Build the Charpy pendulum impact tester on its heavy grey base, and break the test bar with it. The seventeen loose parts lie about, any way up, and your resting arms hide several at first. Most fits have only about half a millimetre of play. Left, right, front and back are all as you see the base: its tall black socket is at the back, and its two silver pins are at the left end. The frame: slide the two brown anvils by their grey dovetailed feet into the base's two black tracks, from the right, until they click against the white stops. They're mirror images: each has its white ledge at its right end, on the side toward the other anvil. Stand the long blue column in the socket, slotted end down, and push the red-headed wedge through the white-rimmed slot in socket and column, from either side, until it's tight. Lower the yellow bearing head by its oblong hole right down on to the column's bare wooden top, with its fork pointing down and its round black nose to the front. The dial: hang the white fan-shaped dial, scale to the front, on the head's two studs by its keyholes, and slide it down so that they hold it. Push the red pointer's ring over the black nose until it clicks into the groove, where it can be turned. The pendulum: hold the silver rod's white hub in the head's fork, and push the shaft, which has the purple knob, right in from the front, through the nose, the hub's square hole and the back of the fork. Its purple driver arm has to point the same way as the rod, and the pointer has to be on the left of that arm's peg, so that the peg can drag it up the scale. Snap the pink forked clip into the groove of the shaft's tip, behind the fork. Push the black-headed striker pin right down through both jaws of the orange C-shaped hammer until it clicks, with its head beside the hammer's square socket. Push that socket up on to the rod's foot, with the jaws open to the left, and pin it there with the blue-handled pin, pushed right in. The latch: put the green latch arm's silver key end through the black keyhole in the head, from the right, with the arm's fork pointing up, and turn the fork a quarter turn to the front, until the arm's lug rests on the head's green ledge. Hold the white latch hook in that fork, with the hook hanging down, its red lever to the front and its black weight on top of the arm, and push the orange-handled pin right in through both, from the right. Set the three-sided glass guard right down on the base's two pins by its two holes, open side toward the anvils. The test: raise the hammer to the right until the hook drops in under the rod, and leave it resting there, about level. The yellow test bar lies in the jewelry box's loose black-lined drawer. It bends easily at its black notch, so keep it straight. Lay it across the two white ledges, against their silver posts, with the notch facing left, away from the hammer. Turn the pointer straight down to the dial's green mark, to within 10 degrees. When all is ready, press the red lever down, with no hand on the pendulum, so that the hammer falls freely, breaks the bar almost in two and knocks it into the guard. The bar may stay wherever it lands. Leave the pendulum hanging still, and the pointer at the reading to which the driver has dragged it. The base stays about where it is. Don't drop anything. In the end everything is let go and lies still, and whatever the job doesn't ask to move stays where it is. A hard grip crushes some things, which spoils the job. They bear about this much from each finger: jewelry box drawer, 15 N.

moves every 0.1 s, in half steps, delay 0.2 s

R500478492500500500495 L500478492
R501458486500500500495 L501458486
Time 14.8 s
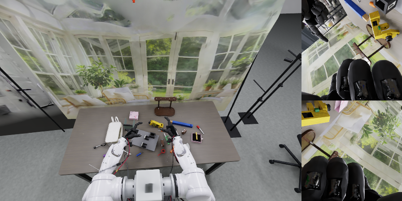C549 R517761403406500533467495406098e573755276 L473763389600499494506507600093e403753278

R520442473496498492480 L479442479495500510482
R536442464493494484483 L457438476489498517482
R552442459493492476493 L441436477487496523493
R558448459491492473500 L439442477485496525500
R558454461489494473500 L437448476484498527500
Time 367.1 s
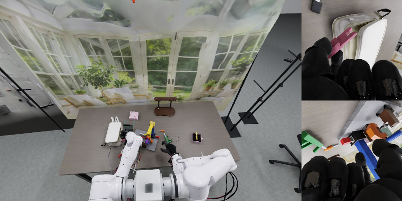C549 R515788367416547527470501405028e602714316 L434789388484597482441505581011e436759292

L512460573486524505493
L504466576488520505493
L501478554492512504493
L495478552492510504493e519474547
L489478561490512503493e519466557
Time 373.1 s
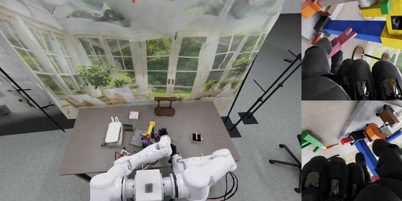C549 R515788367416547527470501405028e602714316 L510772385452586515532502595010e445748318

L490492503
L488492505
L488492505e501508486
L490492505e505510480
L496498500
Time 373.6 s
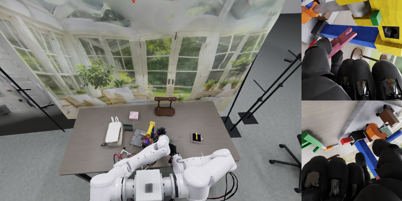C549 R515788367416547527470501405028e602714316 L506770386452586515532502595010e444750314

hold
hold
hold
hold
R490506495491500512540
R480512491481500525540
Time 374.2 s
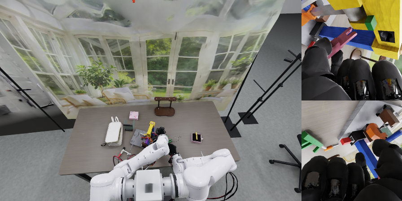C549 R515788367416547527470501405028e602714316 L505770386452586515532502595010e445751312

R477514489476500529526
R477512489478500529509
R477508489478500531500
R476504491478500531500
R478496493480502531500
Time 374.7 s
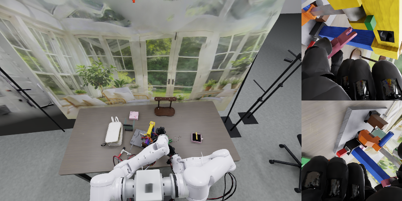C549 R511790365407531521472478407072e602716316 L505770386452586515532502595010e445751312

R478492495482502533500
R480488495484504533500
R484486497484504533500
R488482497484504533500
R494478502486506533500
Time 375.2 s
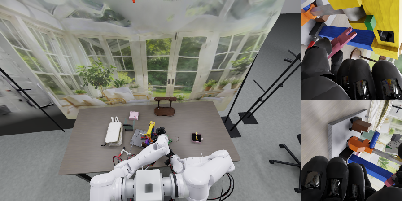C549 R506788363402505520480456413073e601718316 L505770386452586515532502595010e445751312

R502474504488508535500
R508472506490508535500
R516470509492508534500
R522466509492510534500
R533462510496514534500
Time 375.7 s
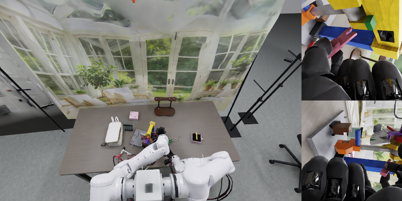C549 R505781364406477526492442419073e602719314 L505770386452586515532502595010e445751312

R542456508500516534500
R550452503504518530500
R556450499507518526500
R536472498503512514500
R512492501e507502484
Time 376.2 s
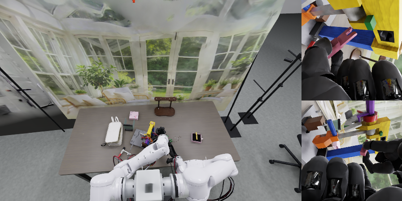C549 R513771366420453536499440420073e604718311 L505770386452586515532502595010e445751312

Re503504490
hold
hold
hold
hold
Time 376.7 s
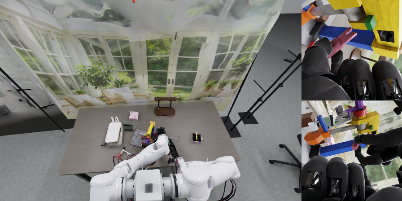C549 R518767365425447539499441419073e605717307 L505770386452586515532502595010e445751312

hold
L502500502502496500493
L504502504504490500493
L504504502504492500493
Le510502493
Le506502492
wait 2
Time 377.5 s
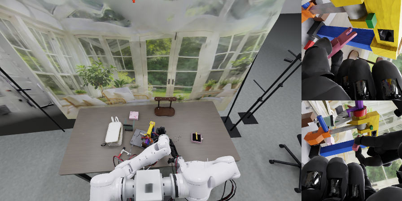C549 R518767365425447539499441419073e605717307 L506770387451586515528499596010e447751311

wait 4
L498498500
L496498502
L496498502
L496498502e509506486
L496498500e511506483
L498500498
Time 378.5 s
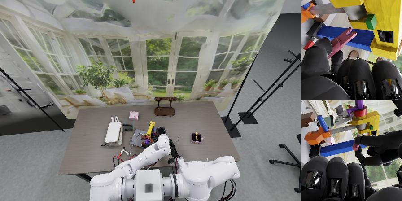C549 R518767365425447539499441419073e606717307 L505770387451586515528499596010e447751311

L496500500
L498498500
L496498500
L496498500e511504485
L494498502e511506483
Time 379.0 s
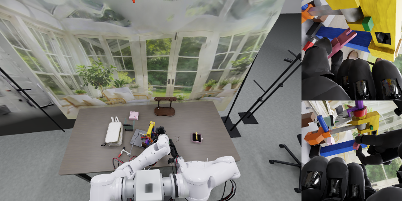C549 R518767365425447539499441419073e606717307 L505769387452586515528499596010e448752309

L496500498
L494498500
L492496502
L490496501
L492496500e507504488
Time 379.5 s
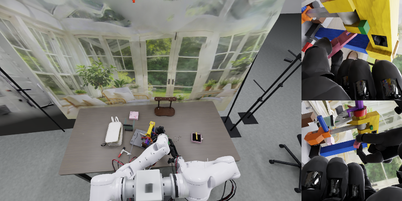C549 R518767365425447539499441419073e606717307 L504768388452586515528499596010e449753306

L494498500e509504486
L498500500
L496500500
L496498500
L496498500
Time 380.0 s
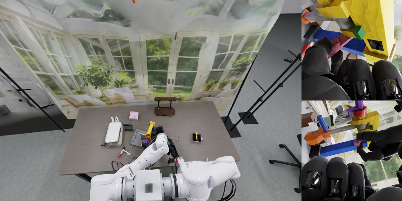C549 R518767365425447539499441419073e606717307 L502768388451586515528499596010e450754305

L496498502
L494496502e509502490
L494496502e509502488
hold
L498498500
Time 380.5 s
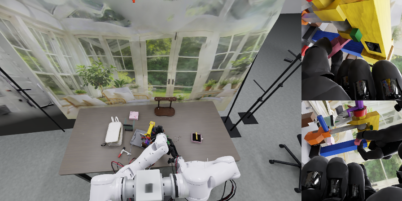C549 R518767365425447540499441419073e606717307 L501767388451586515528499596010e450754304

L496496502
L496496502
L494496502
L494496502
L494496502
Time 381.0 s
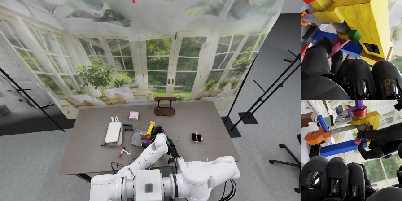C549 R518767365425447540499441419073e606717307 L501767388452586515528499596010e450754303

L494496502
L494496502e508502492
L494496502e509502490
L496498502
L496498502
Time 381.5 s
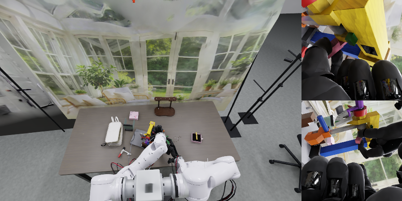C549 R518767365425447540499441419073e606717307 L500767389452586515528499596010e450755303

L496496502
L496496502
L496498502
L500500500
hold
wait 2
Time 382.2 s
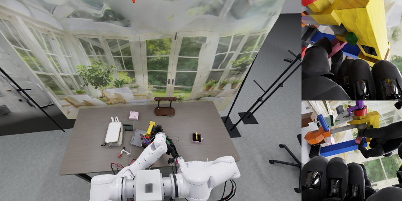C549 R518767365425447540499441419073e606717307 L500766389452586515528499596010e451755302

hold
L500500500500500500518
L500500500500500500518
L500500500500500500511
hold
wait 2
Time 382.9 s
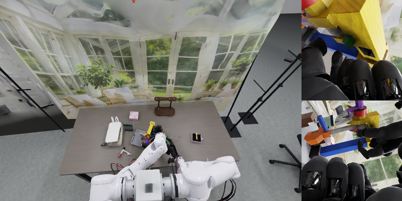C549 R518767365425447540499441419073e606717307 L499766389451586515527499596022e451755302

hold
hold
hold
hold
hold
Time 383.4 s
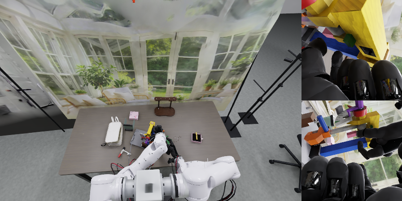C549 R518767365425447540499441419073e606717307 L500766389451586515528499596022e451755302

hold
hold
hold
L506488496
L514474495
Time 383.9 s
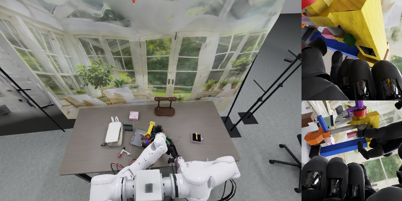C549 R518767365425447540499441419073e606717307 L500766389452586515528499596022e451754302

L520464495
L522464495
L520466495
L520466493
L512480497
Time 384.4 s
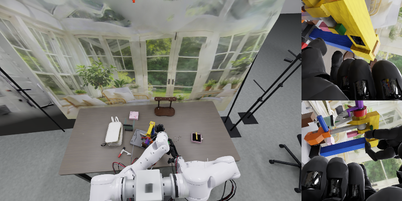C549 R518767365425447540499441419073e606717307 L503761388452586515527499596022e454753303

L506492498
hold
hold
R508512508507492488471
R515522517513486475471
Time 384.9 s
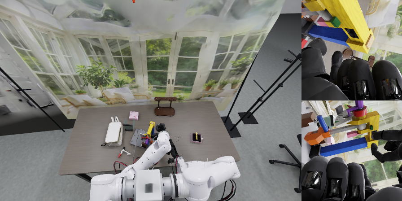C549 R518767365425447540499441419073e606717307 L505757387452586515528499596022e457752304

R525528525518486467488
R525526525518486469500
R525526525518484469500
R525526525518484467500
R525526525518486467500
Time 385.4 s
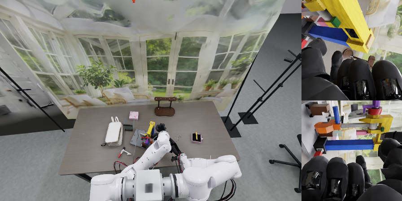C549 R521773369411462524498451413043e607715308 L505757387452586515528499596022e457752304

R523524525518486469500e502496496
R523526525518486469500e502498498
R525526525518486469500
R523526525518484469500
R522522529518486469500
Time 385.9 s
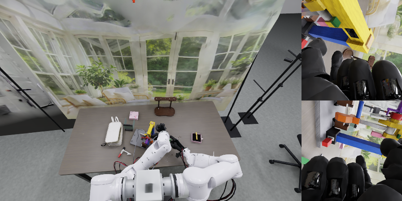C549 R526780374401486506499466406043e607713308 L505757387452586515528499596022e457752304

R520524529518486469500
R519524525518484469500
R519522527518484469500
R521522527518484469500
R519522527518486471500
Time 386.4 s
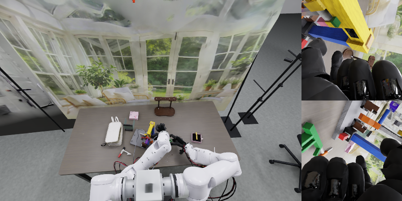C549 R531786379401511493504478402043e607711310 L505757387452586515528499596022e457752304

R518522529518486471500
R517522527518484469500
R519522527518484469500
R519524527518484469500
R519524525516484469500
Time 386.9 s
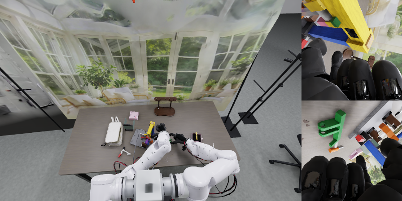C549 R536793385411542483515492401043e605711314 L505757387452586515528499596022e457752304

R511512517509492482500
R509510517509492484500
R509516515511490481500
R509514517511490483500
R503508510507494490500
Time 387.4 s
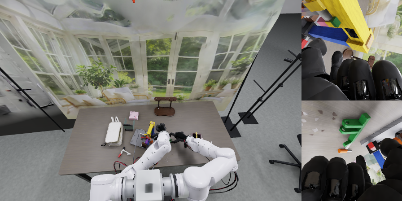C549 R540798389424562480524498403043e604710316 L505757387452586515528499596022e457752304

R504506508507496490500
R506506508507494488500
R505508510507494488500
R505508512507494488500
R505510510507494488500
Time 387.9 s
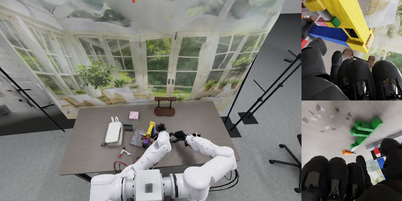C549 R542801391432571480530501405043e603710318 L505757387452586515528499596022e457752304

R504506508504496492500
R500502504
hold
hold
hold
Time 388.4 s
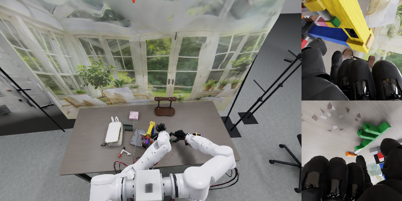C549 R543802393438576480533503406043e602710319 L505757387452586515528499596022e457752304

R496504500
R494510500
R494514498
R494516496
R494514496
R494514496
R494514496
